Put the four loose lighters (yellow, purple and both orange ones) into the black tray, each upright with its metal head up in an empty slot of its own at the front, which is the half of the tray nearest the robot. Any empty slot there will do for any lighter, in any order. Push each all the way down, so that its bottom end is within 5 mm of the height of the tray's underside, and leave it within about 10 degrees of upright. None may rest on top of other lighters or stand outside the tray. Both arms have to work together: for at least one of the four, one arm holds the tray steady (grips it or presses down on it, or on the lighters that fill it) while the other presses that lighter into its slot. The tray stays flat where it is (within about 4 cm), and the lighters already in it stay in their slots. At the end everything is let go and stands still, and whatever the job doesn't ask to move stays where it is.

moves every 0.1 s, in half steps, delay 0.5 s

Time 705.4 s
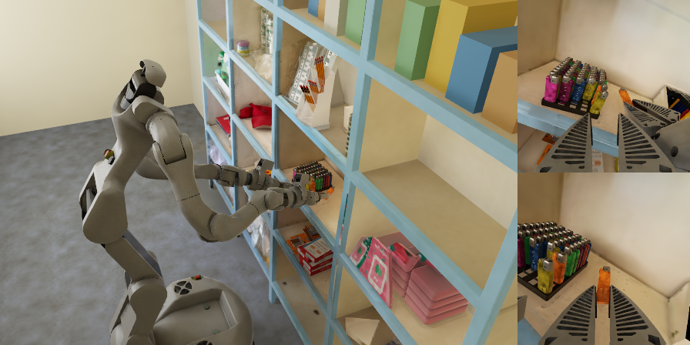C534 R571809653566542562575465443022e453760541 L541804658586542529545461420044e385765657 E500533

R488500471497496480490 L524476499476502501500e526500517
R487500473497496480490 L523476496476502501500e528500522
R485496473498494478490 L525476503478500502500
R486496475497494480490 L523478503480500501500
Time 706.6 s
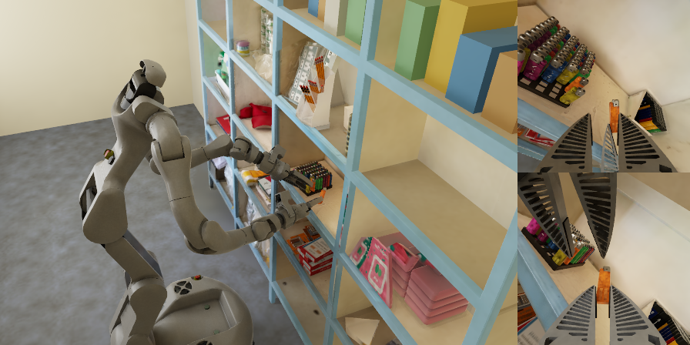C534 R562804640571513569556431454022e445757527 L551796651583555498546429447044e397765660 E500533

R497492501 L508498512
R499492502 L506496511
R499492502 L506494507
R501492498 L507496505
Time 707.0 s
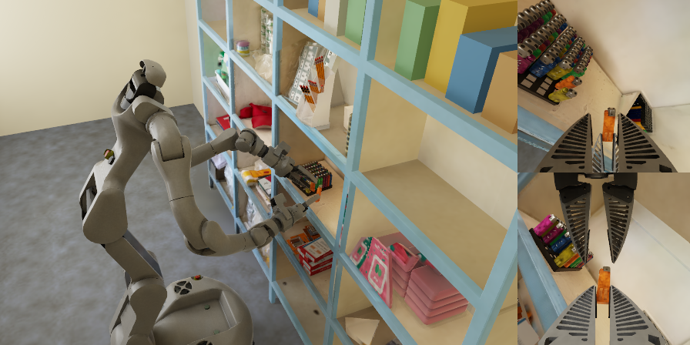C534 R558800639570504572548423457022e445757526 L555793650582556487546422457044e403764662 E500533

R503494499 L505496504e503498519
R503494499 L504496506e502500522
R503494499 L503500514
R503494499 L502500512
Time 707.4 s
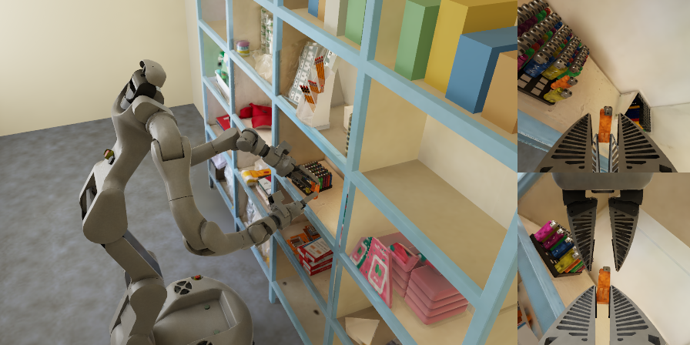C534 R557798641570504572548423457022e444757526 L556793650582556487546423457044e404763665 E500533

R503496497 L501498507
R503496497 L501498507
R503496497 L502500505
R503496497 L500500504
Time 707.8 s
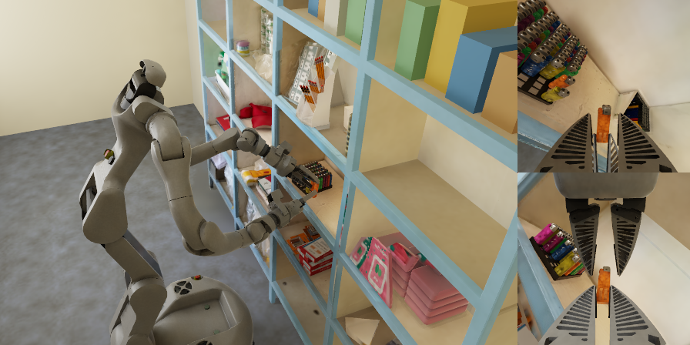C534 R556797642570503572548423457022e443757525 L557792649582556487546422457044e404763667 E500533

R503496497 Le501500513
R505496498 Le502500516
R505496498
R503496497
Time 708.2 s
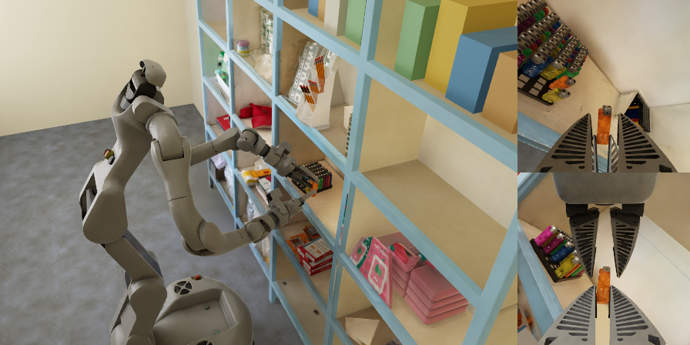C534 R555796642570503572548423457022e443757525 L557792650582556487546422457044e404763668 E500533

R503496497
R503496497
R505496498
R505496498
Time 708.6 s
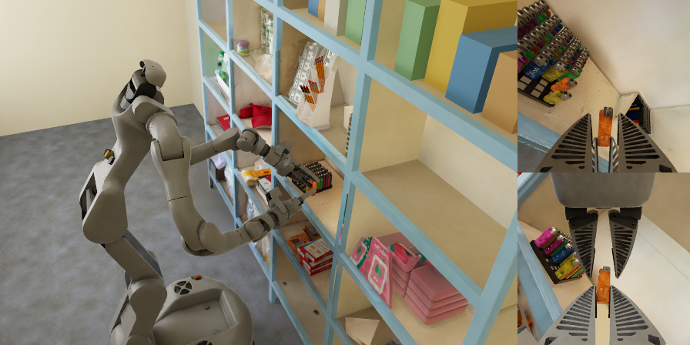C534 R554795643570503572548423457022e443756524 L557792651582556488547423457044e404763669 E500533

R505498498
R506498496
R506500496
R506500496
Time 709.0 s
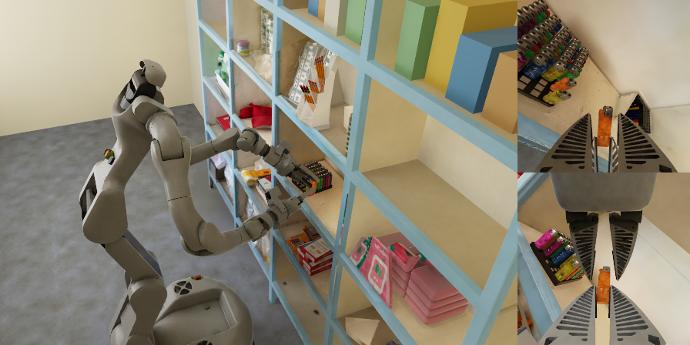C534 R554795643570503572548423457022e442756524 L557792650582556488546422457044e404763670 E500533

R507500494
R506500496
hold
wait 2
L502498501506504500492
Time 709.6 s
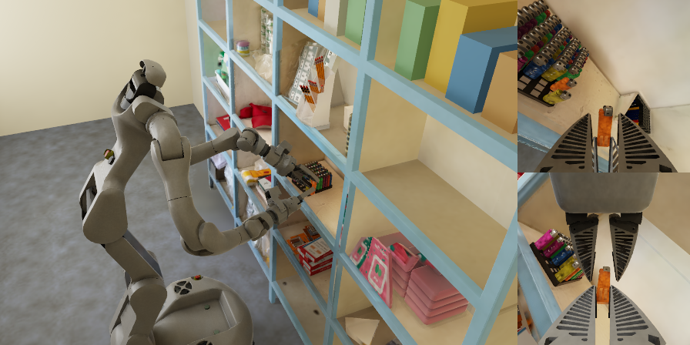C534 R554794644570503571548423457022e442756524 L557792650582556488546422457044e404763670 E500533

L503498499513508501492
L503498499510506502490
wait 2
L500504500
L500504500
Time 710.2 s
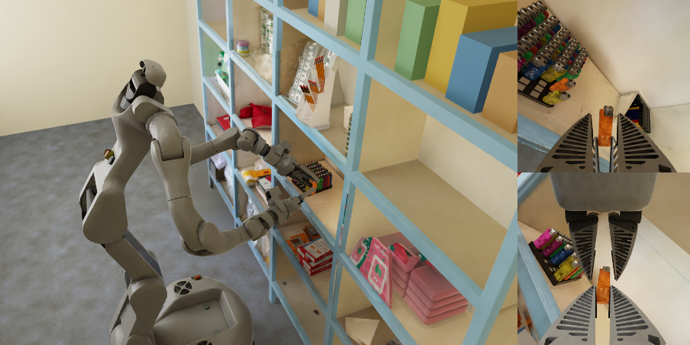C534 R554794643570504571547423457022e442756524 L557792650582556488546423455039e405763670 E500533

hold
L500504500500500500480
L500504500500500500480
L500502500500500500491
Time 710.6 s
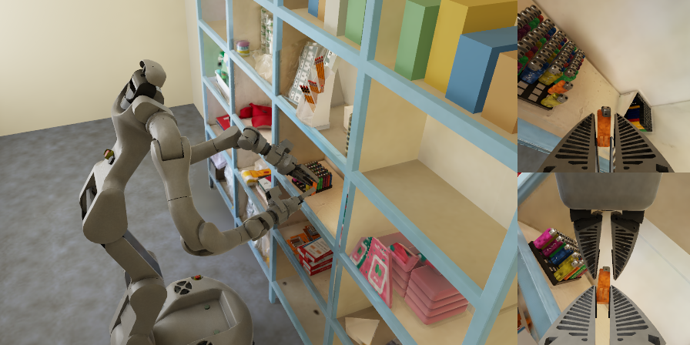C534 R554794643570504571547423457022e442756524 L557791650581557488545425452032e406763672 E500533

L500502500500500500492
L500502500500500500492
hold
hold
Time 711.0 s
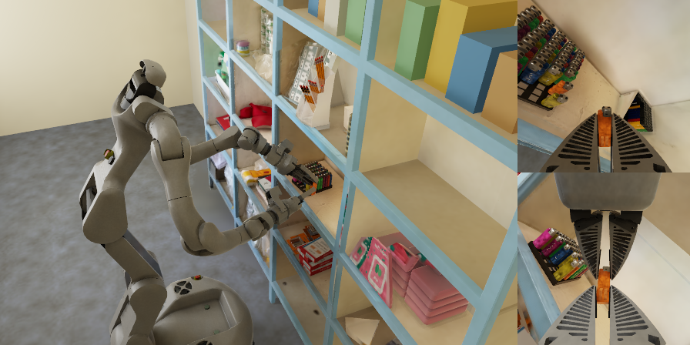C534 R554794643570503571547423457022e442756524 L557791650581557488545425452022e406763672 E500533

hold
R500500500500500500517
R500500500500500500517
R500500500500500500513
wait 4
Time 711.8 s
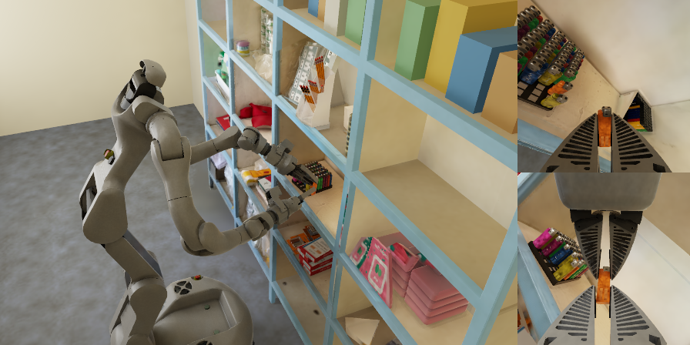C534 R554794643570503571547423457030e442756524 L557791650582557488545425452021e406763671 E500533

R490500492 L501498507
R483500483 L504496512
R483502483 L504496512
R483504483 L494492515507498499490
R480502479 L484492517512496496490
R477502478 L478490522515496495490
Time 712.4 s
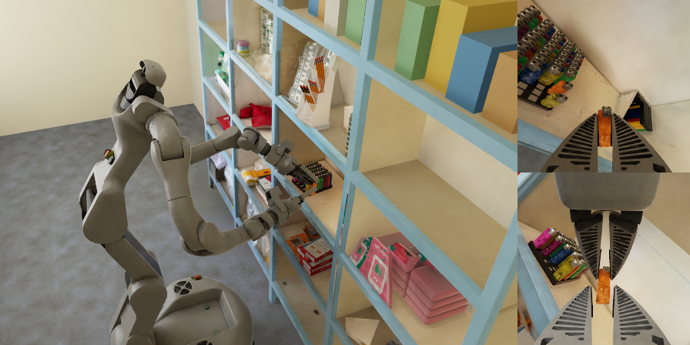C534 R554794643570503571547423457036e442756524 L557791650581557488545425452021e406763672 E500533

R477500478 L478492523517496494490
R483500484 L484494517512496496490e476506484
R492500503501500509500 L483496517512496496490e474506479
R501498520503500514500 L483496517513496494490
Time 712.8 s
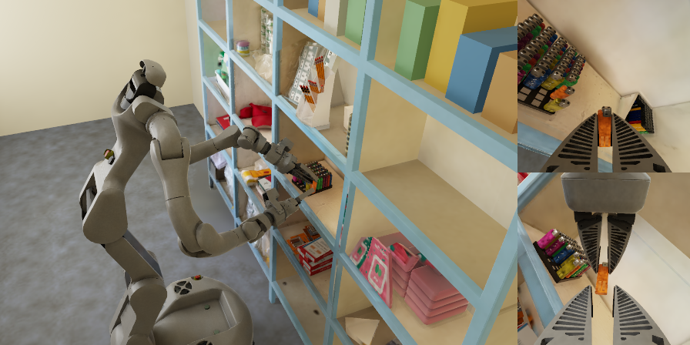C534 R551794640570503571547423457036e440755521 L557790653582557491545427449021e405763672 E500533

R505498526504500517500 L480498518516496493490
R507498526504502517500 L480500524517494494490
R512494529504502517489 L480500524517496496490
R514494529504502517489 L482500523515496495490e471504486
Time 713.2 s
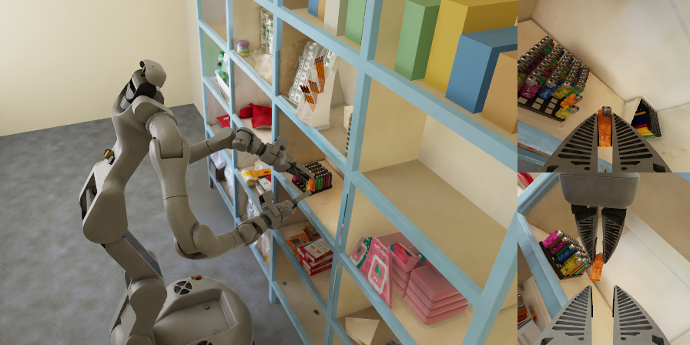C534 R548794637570504571548423458036e438753517 L553789657584555499545431443021e400764671 E500533

R516492530505502515494 L484500524516496493490e471504482
R513492531505502515500 L483502517513496494490
R512494524504502512500 L486500514510496496490
R514494525504502512500 L489502517512496496490
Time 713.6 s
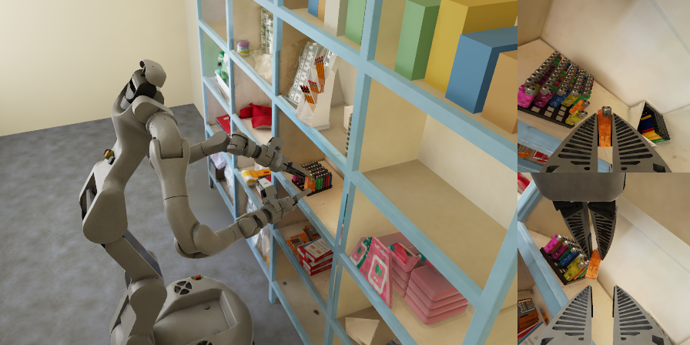C534 R548794641570511571556429456034e439753518 L549789661586551508544436436021e395765670 E500533

R515496527503500514500 L488502519515496495490
R516492530505500515500 L487504521515496495490
R516490530505502515500 L487508523515496495490
R511492526504502510500 L488508519512496496490e484500496
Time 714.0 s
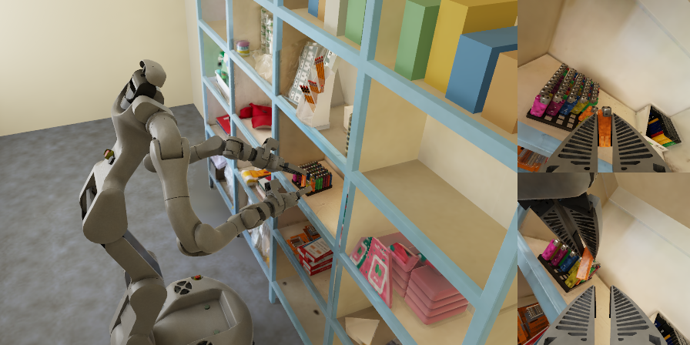C534 R550794646569517571562437454025e440755521 L546789665587547515543442431021e389765669 E500533

R513492527504502510500 L489510517512496496490e487500495
R512496529503502514500 L491510516512496496490
R516494530504502517500 L490510520515496495490
R516492530505500515500 L489510522517494496490
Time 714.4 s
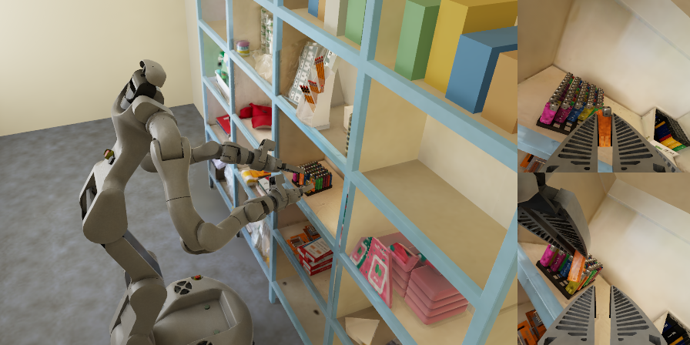C534 R553794651567523571568444453025e443756524 L544789668588542522543448426021e386765670 E500533

R514492525504500512500 L491510518512496496490
R514494525504502512500 L495512517512496496490
R514496529503502514500 L497514518514496497490
R515494532505500515500 L498516516515496495490
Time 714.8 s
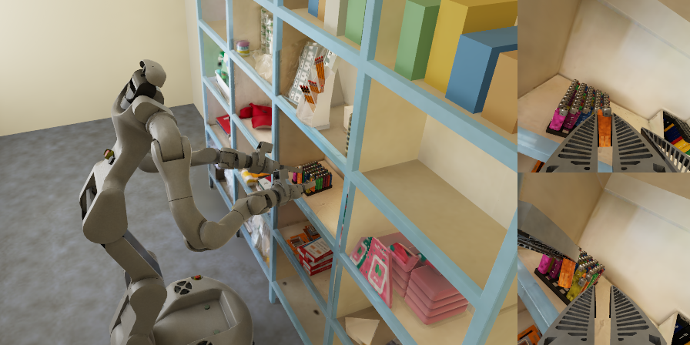C534 R555794655566527570572451451025e445758529 L542791672589536528543454423021e383765670 E500533

R518492531505502515500 L499512519515496495490
R514494525504502512500 L500508517512496496490
R511494526504500512500 L507508514513496494490
R515496527503500514500 L512512513515496495490
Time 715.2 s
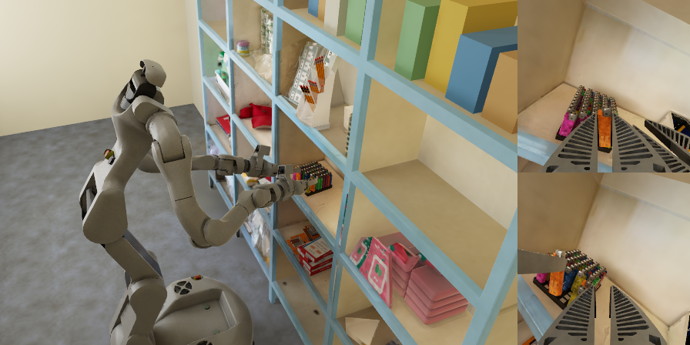C534 R557794660564532570576459450025e448759534 L541793676589531534545460420021e382765670 E500533

R518496531503502514500e519504544 L513514511515496495490
R518494531505502515500e518504546 L515512512516496493490
R511496526504500512500 L511510511511496494490
R511496526504500512500 L512508509505498498490
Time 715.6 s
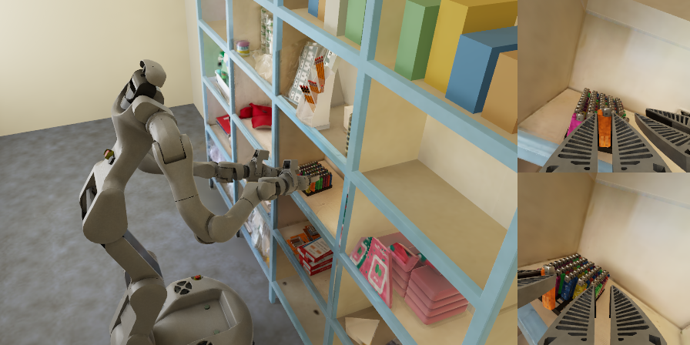C534 R560793665561536571579467449025e452760540 L540796678589525539546467417021e383765671 E500533

R512496529503502514500 L510506508
R515494532504502517500 L510504506
R515494532505500515500 L510506506
R513494527504500512500 L510504506
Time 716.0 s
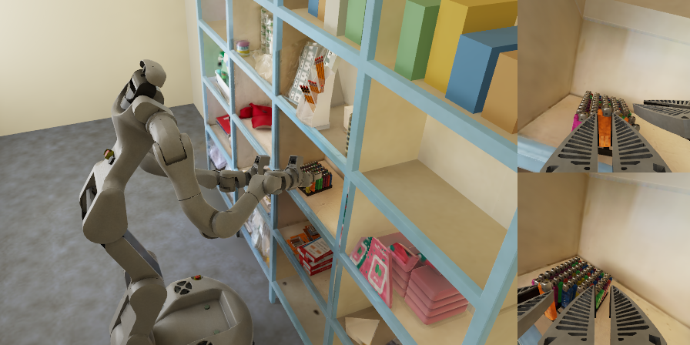C534 R563793670558541571582475448025e455760547 L542799680588518543546475415021e387765670 E500533

R512496524504502512500 L506500507
R510498523504502512500 L504498506
R508500523502500512500 L502498505
R509500521503500510500 L502498505
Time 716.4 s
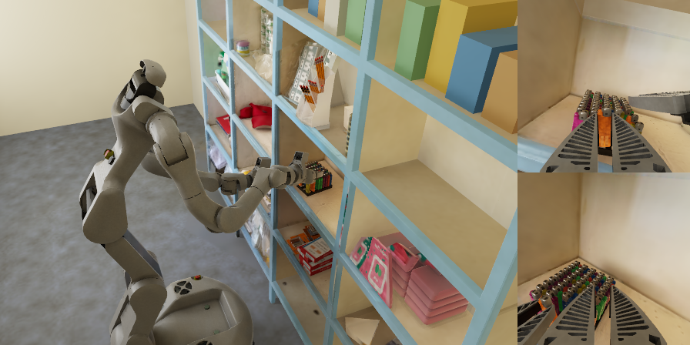C534 R565793674554545571583484447025e459759553 L543801681588517544547476415021e389765670 E500533

R510498519503500508500 L502496505
R508500518503500508500 L503498503
R507500516503500508500
R505498515501500507500
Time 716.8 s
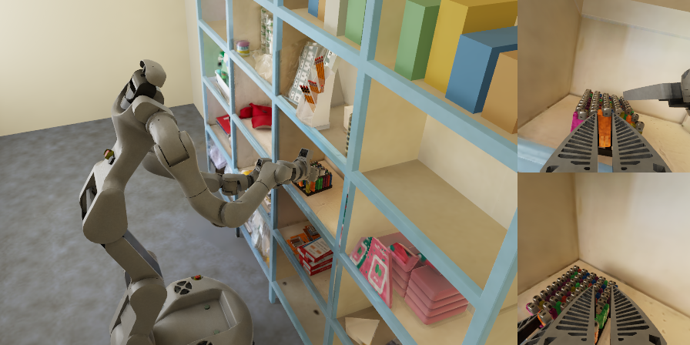C534 R567794678551549571584492446025e463758559 L544801681588517544546476415021e390765670 E500533

R502502512
R501504509
R498506506
R497504507
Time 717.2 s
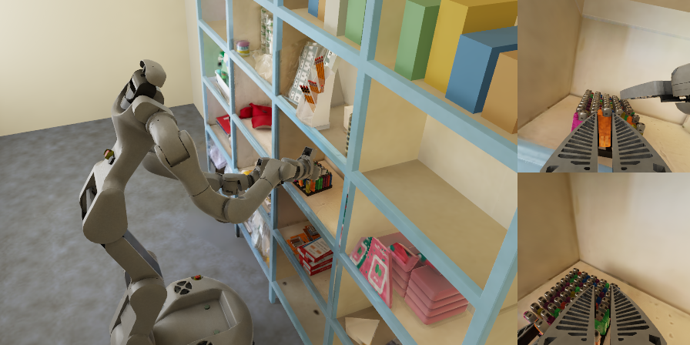C534 R569794681549550572584496446025e465757563 L544801682588517544547476415021e391765670 E500533

R497504507
R497506507
R495506507
R495506507
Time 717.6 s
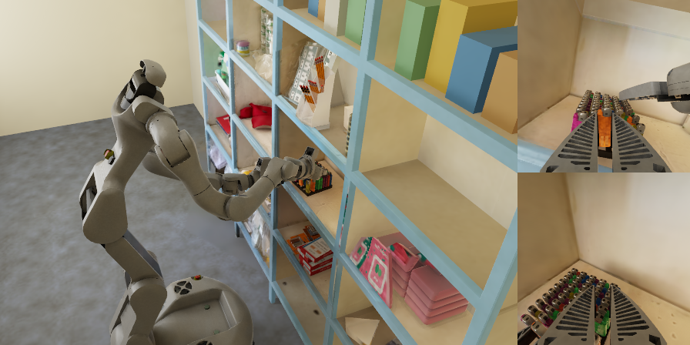C534 R570796681547552571584499445025e467756565 L544801682588517544547476415021e391765670 E500533

R496506505
R496506505
R496506505
R496508505
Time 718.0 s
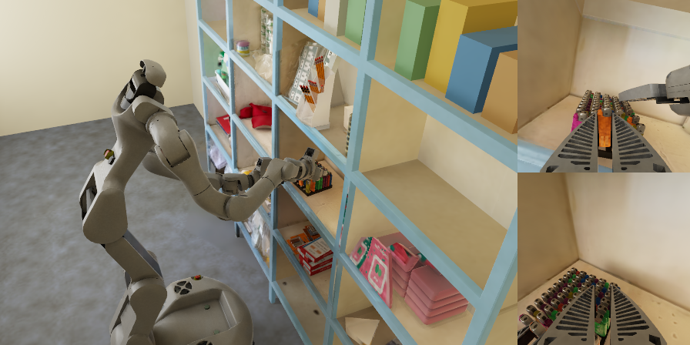C534 R570796682547552571584499445025e467756565 L544801682588516544547476415021e391765670 E500533

R495508507
R495508507
R495506507
R496506505
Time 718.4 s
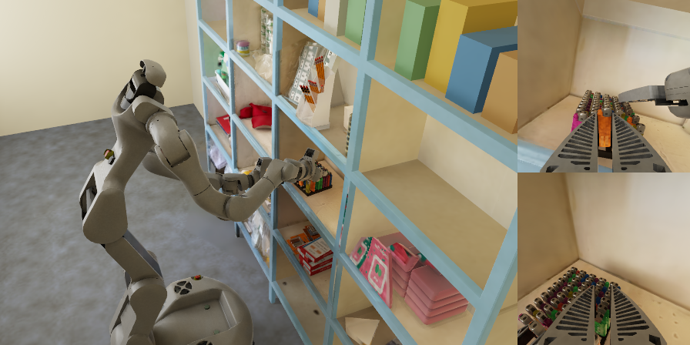C534 R570797682547551572584499445025e467756565 L544801682588516544547476415021e391765670 E500533

R496508505
R496508505
R494508504
R494506504
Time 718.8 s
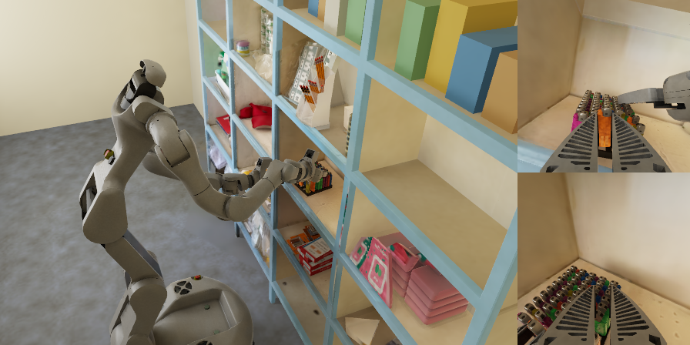C534 R570798682547551572584499445025e466756565 L544801682588516544547476415021e391765670 E500533

R494506504
R494508504
R495506502
R495506502
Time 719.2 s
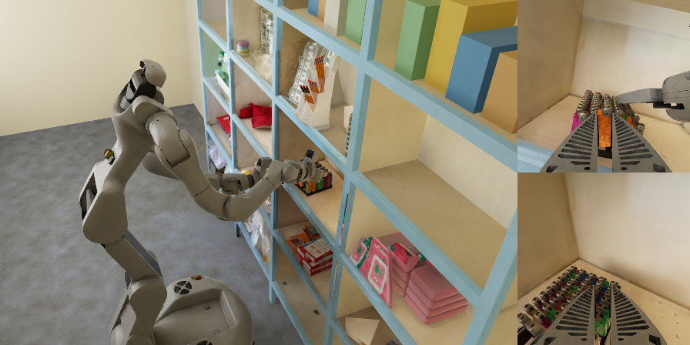C534 R570798682547551572584499445025e466756565 L544801682588516544547476415021e391765670 E500533

R495506502
R495506502 L497508501
R495506502 L497514503501500498490
R495506502 L497516501
R495506502 L500514500
R496506500 L504510501
R496506500 L506510502
R495506502 L502508505
R495506502 L498506506503500503490
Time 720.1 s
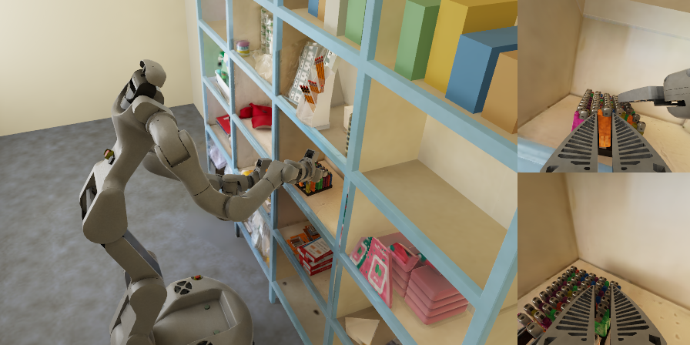C534 R570798682548551572584499445025e466756565 L544802682589516544546475415021e391765670 E500533

R496506500 L497508501509498506490
R496506500 L499508497514498508490
R497506501 L502508494513500510490
R497506501 L502508494512500509490
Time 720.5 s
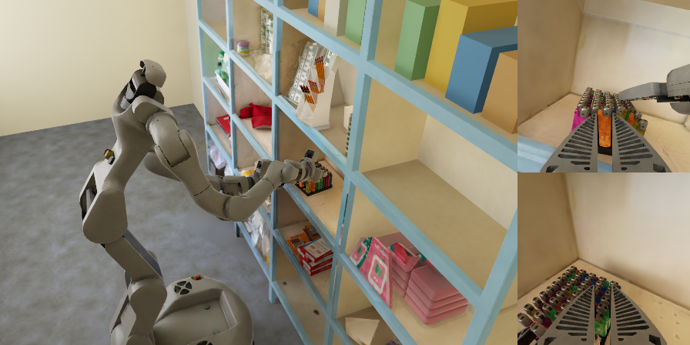C534 R570798682548551572584499445025e466756565 L545804682589515544546475415021e392765670 E500533

R497506501 L502506494512500507490
R497506501 L501504496509500506490
R498506499 L501506496507500505490
R498506499 L501506496506500502490
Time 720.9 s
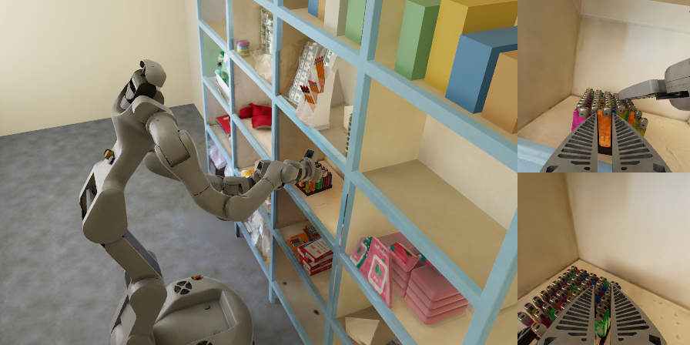C534 R570798682548551572584499445025e466756565 L545804682588516545548481414021e393765670 E500533

R498506499 L501506496507500503490
R498506499 L500506494507500505490
R498506499 L500506494507500505490
R497506501 L502506494507502505490
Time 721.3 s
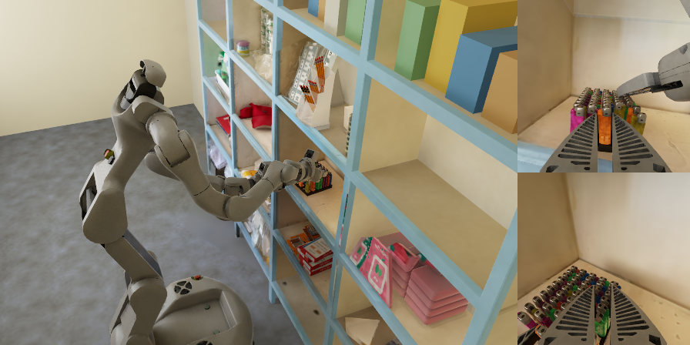C534 R570798682548551572584499445025e466756565 L545805681587516546548488413021e395765670 E500533

R497506501 L502508494507502505490
R498506499 L502508494507500505490
R498506499 L500510494507500505490
R498506499 L500510494507500505490
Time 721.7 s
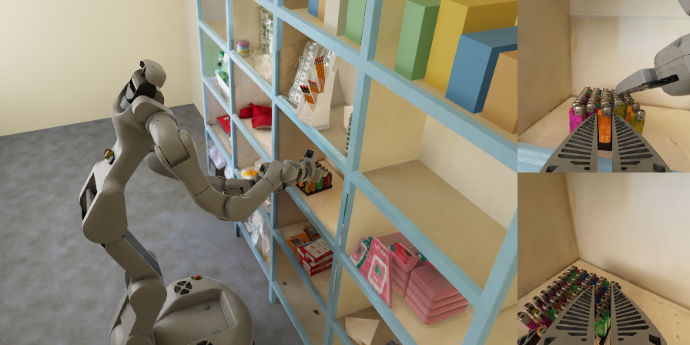C534 R570798682548551572584499445025e466756565 L545806681587516547549492413021e396765670 E500533

R498506499 L500510494e498502488
R498506499 L500510496e496502490
R498506499 L498510495
R498506499 L498508495
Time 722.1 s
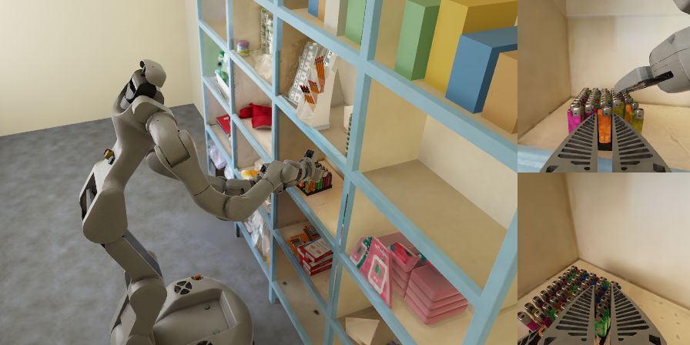C534 R570798682548551572584499445025e466756565 L546806681586516548549496413021e397764670 E500533

R497506501 L498508495
R497506501 L498508495
R498506499 L498508495
R498506499 L497508497
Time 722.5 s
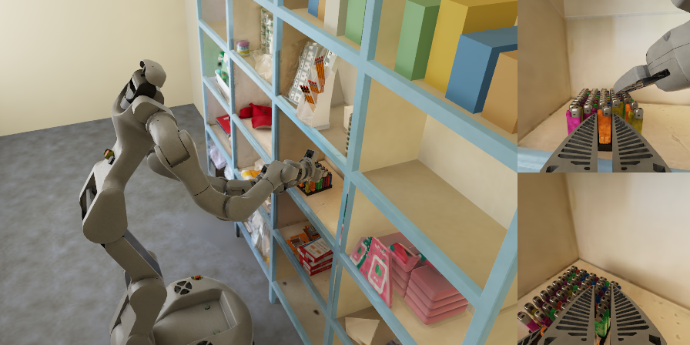C534 R570798682548551572584499445025e466756565 L546806681586516548549499413021e398764668 E500533

R498504499 L499504497500500500514
R501500498 L500498500500498500511
R501498498 L500498500500500500508
R500496500 L501496503
R498484495 L493490497
R497472490 L482486491
R487460473500500500515 L466474482e455506478
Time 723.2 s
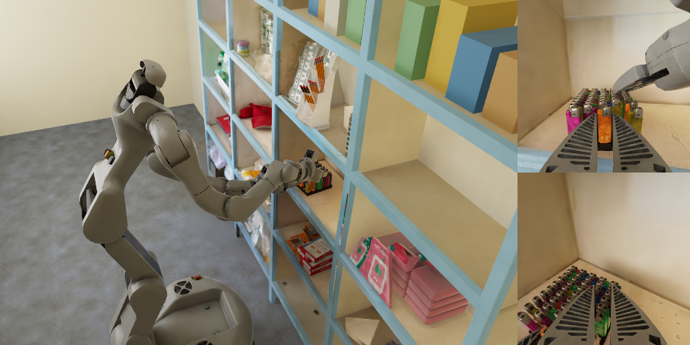C534 R570798682548551572584499445025e466756565 L546806680586516548549499413026e397764668 E500533

R476458456500500500515 L453464477e442506473
R466456444500500500528 L441460470498498499540
R462456438500500500522 L436456466500498500540
R463462442500500500512 L439460469500500500540
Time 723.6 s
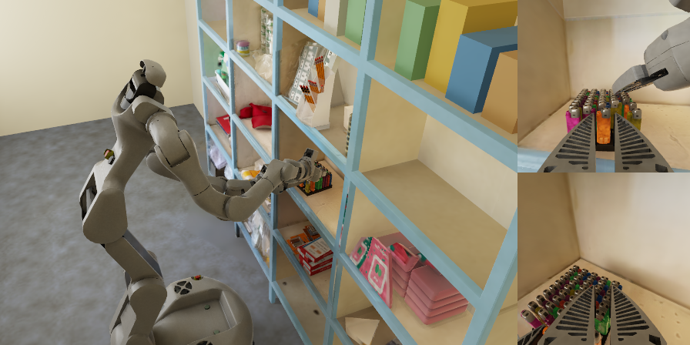C534 R569797682547551572584499446025e466756564 L545805680586516548549499413030e396765668 E500533

R466468450 L447464477500500500540
R475476464 L459474484500498500535e452494470
R482480474 L470480488502498501519e462494466
R491488486 L483492493499498502506
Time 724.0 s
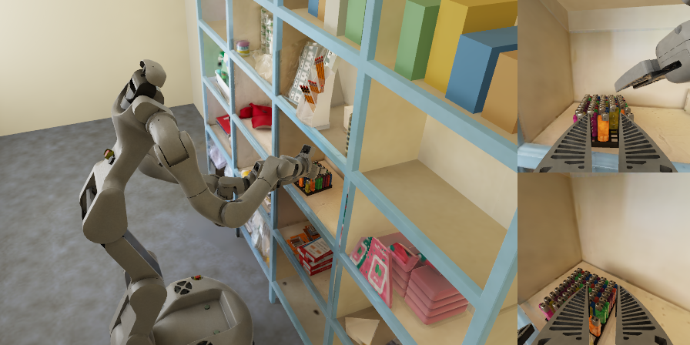C534 R564788674547551572584499446052e464757557 L537797674586515548549498413055e386765664 E500533

R498494493 L494498500
R503498499 L499498504
R503496499 L499498504
R503496499 L499498504
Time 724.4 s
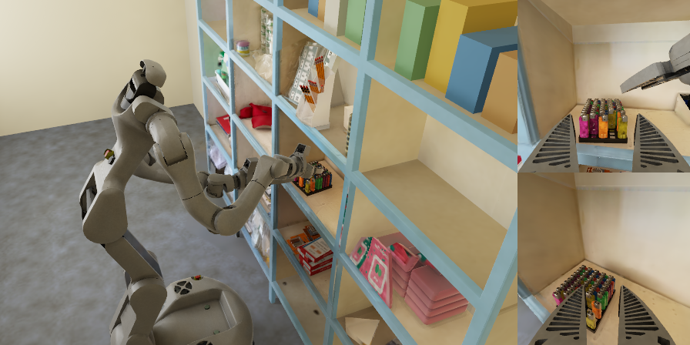C534 R558782665547551572584499446058e461758550 L528790669586515548549499413106e376765660 E500533

R503496499 L499498504
R503496499 L499498504
hold
hold
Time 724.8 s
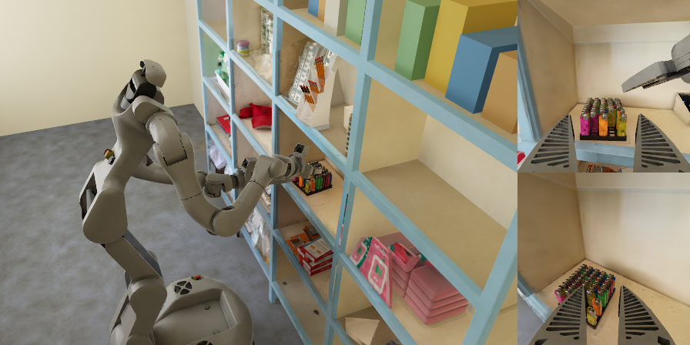C534 R557781664547551572584499446058e460758549 L527790668586516549549498413108e374764658 E500533

hold
hold
hold
hold
hold
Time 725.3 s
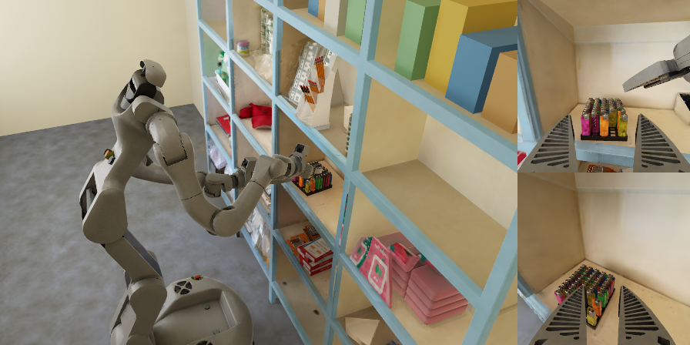C534 R557781664547551572584499446058e460758549 L526790669586516549550499413108e374764658 E500533

hold
hold
hold
hold
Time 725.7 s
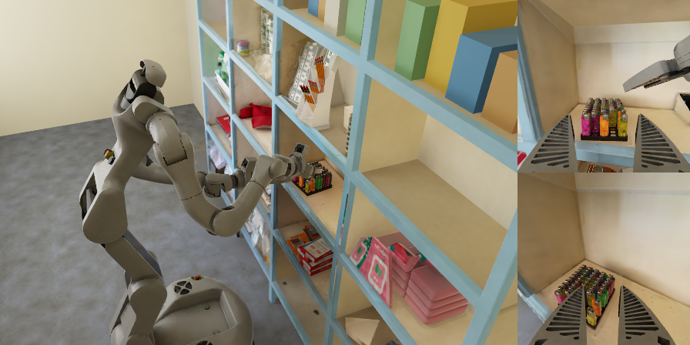C534 R557781664547551572584499446058e460758549 L526790669586516549550499413108e374764658 E500533

hold
hold
hold
hold
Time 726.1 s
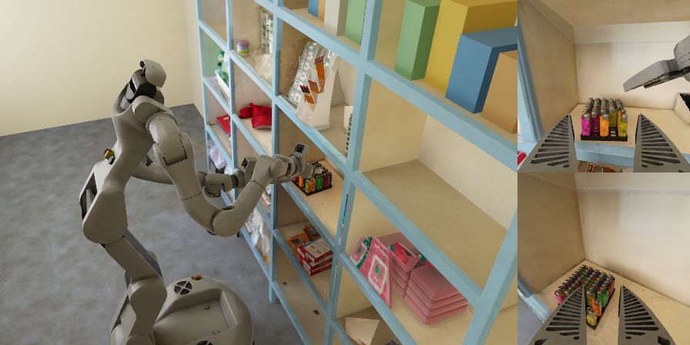C534 R557781664547551572584499446058e460758549 L526790669586516549550499413108e374764658 E500533

done
